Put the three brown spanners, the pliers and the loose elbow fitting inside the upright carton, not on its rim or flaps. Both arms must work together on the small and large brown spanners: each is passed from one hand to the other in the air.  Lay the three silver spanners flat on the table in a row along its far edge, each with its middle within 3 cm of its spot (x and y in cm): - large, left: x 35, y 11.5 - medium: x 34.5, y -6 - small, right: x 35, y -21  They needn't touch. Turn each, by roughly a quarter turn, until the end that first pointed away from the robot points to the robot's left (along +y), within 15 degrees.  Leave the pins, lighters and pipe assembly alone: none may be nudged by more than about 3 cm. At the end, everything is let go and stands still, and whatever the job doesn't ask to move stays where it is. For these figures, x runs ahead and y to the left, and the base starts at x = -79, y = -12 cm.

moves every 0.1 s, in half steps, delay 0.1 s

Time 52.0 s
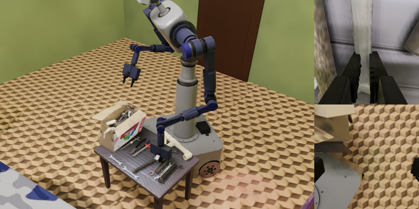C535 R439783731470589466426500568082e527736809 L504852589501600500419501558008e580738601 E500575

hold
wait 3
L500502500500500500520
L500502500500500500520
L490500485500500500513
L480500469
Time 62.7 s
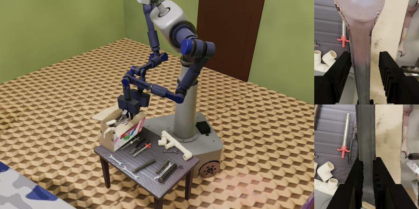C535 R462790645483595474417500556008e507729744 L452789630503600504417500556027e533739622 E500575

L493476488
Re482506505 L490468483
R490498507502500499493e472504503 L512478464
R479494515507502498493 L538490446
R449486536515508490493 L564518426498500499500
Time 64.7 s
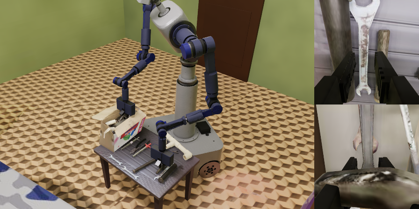C535 R441815660497600497423500564019e482727739 L505839563499600500419500558018e584737590 E500575

hold
hold
hold
L506500510
L514500518
L525504530
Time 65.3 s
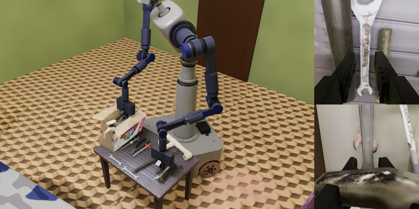C535 R441815660497600497423500564019e482727739 L507839565500600500419500559018e585736591 E500575

L534508541
L526518532
L516524519
L508522508
L502518501
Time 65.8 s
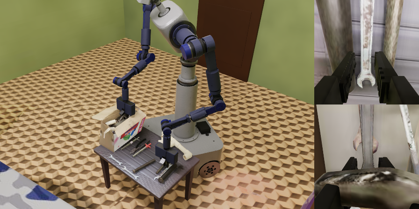C535 R441815660497600497423500564019e482727739 L513844572500600500419500559018e589735595 E500575

L500512500
L498506499
hold
hold
hold
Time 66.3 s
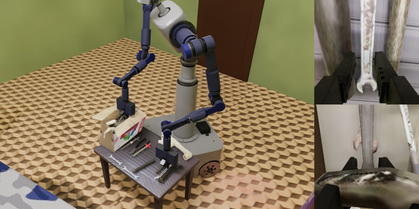C535 R441815660497600497423500564019e482727739 L513846572500600500419500559018e588735595 E500575

hold
L499502504
L497502503
L495504505
L495504505
L495502503
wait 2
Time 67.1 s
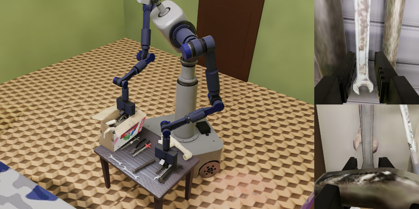C535 R441815660497600497423500564019e482727739 L512846573500600500419500559018e587736595 E500575

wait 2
L502502501
L502504501
L501504498
L501504498
L500504500
L500504500
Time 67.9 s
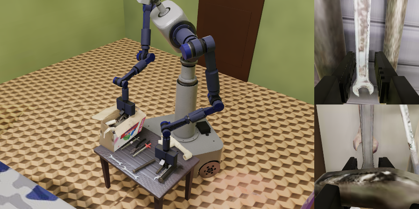C535 R441815660497600497423500564019e482727739 L512847573500600500419500559018e587736595 E500575

L500504500
L500506500
L500506500
L500504500
L502504499
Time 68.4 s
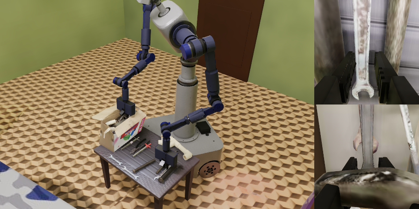C535 R441815660497600497423500564019e482727739 L512849572500600500419500559018e586736595 E500575

L502504499
L500504500
L500504500
L500504500
L500504500
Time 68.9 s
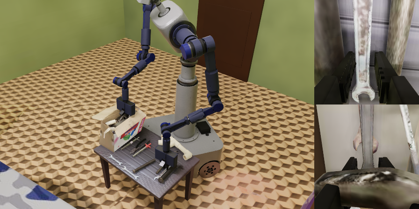C535 R441815660497600497423500564019e482727739 L512850572500600500419500559018e586736595 E500575

L500504500
L500504500
L501506498
L501504498
L500504500
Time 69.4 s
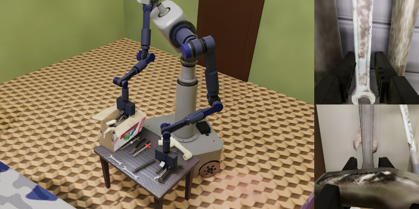C535 R441815660497600497423500564019e482727739 L512851572500600500419500558018e586736595 E500575

L500504500
L500504500
L500504500
L500504500
hold
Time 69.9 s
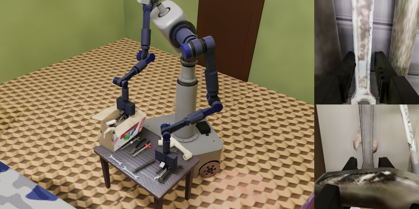C535 R441815660497600497423500564019e482727739 L512852572500600500419500558018e585737595 E500575

hold
hold
hold
L500500500500498500482
L500500500500498500482
L500500500500500500493
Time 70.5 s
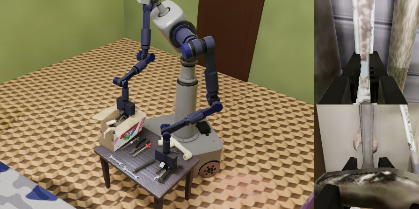C535 R441815660497600497423500564019e482727739 L512852573500600500419500558008e585737595 E500575

L500500500500500500493
L500500500500500500493
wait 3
L499498502500502500493
L499496502500504500493
L498496501
L501492504
L503486505
L503484505
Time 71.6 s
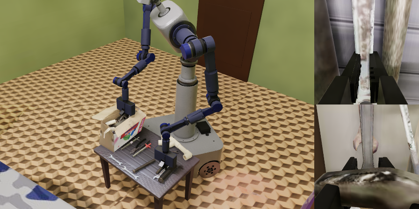C535 R441815660497600497423500564019e482727739 L511850573500600500419500559008e586736595 E500575

L505486505
L505480505
L505476505
L503464503
L502452501
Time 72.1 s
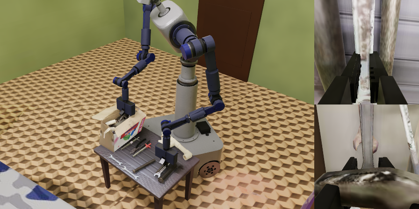C535 R441815660497600497423500564019e482727739 L512844574500600500420500559008e589735596 E500575

L502466501
L502484501
L500494500
hold
hold
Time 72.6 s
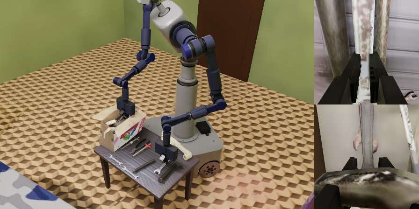C535 R441815660497600497423500564019e484728741 L512839575500600500420499559008e591734597 E500575

hold
R507486506495500503500 L494490492500494500493
R513474512492500506500 L491478487500486500493
R539446530479498517500 L476452468500460500493
R558414545465498528500 L460430451500438500493
R566410552468498526500 L450440442499430502493
R557408547470498525500 L448456440499426502493
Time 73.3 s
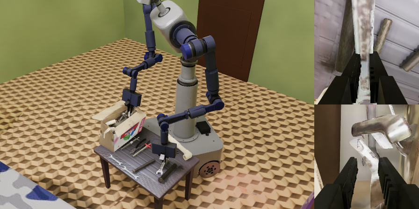C535 R451796667480594474423501563019e499738762 L506827564501600500402501519008e583737599 E500575

R535424531481498515515 L448486440500426500493
R518442516492498506515 L446512439500426500493
R505466504497500503506 L448548440499426502493
R504490501 L448578440499426502493
L452586447500436500493
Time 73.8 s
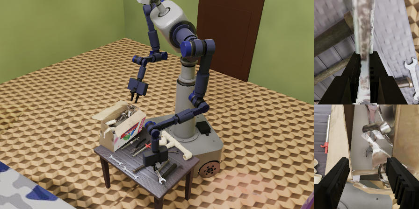C535 R455783672472589465422500563034e508740775 L493834548501600500415501448008e562743600 E500575

L457584453500444500493
L471568469499466502493
L484550483499486502493
L495532495500494500493
L501518498
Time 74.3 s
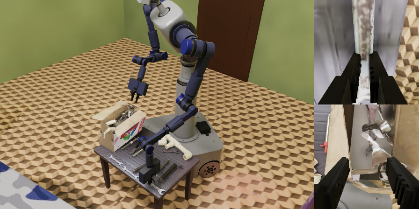C535 R455783672472590465422500563034e508740775 L488852542501600500433501426008e548744595 E500575

L498506499500500500518
L500500500500500500518
L500500500500500500512
hold
hold
